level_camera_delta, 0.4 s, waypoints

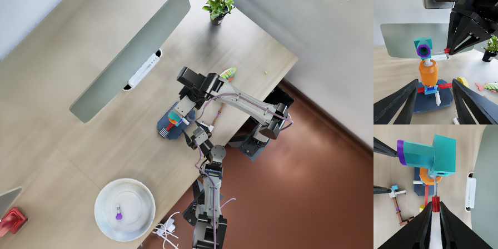R -11 946 188, -41 90 -13, -75 -26 60, 13. L 11 975 88, -61 17 78, 79 -1 62, 60. Camera 1176, 0 100 10, 100 0 0

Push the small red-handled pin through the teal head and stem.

R500500500500500500487 L500510494498499500501
